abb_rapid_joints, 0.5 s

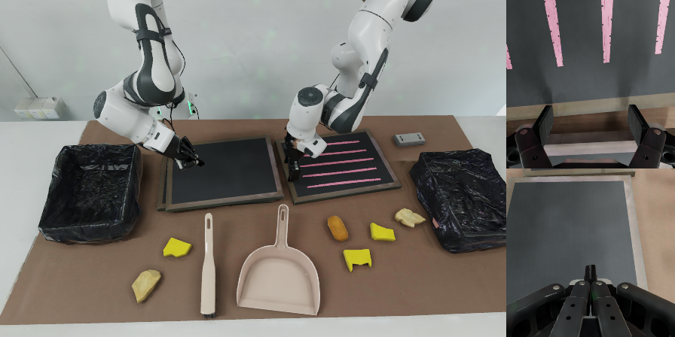R joints -58 -1 64 -127 46 119 -116, 501 -214 136, -7 61 -79, 99 10 -1, 0. L joints 17 17 -55 -125 15 137 -137, 464 89 31, 0 -7 -100, 100 5 0, 81. Camera 1092 -55 889, -60 1 -80, 2 100 0
T_ROB_R: MoveAbsJ [-58.4,-1.4,63.9,-127.4,45.8,119.0,-115.7], vmax, fine, tool0;
T_ROB_R: g_MoveTo 0.5;
T_ROB_L: MoveAbsJ [16.6,16.6,-55.2,-125.3,15.4,137.2,-137.4], vmax, fine, tool0;
T_ROB_L: g_MoveTo 80.6;

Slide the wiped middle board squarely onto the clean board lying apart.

T_ROB_R: g_MoveTo 0.0;
T_ROB_L: MoveAbsJ [15.1,20.0,-54.0,-123.3,18.0,137.4,-139.0], vmax, fine, tool0;
T_ROB_L: g_MoveTo 80.3;
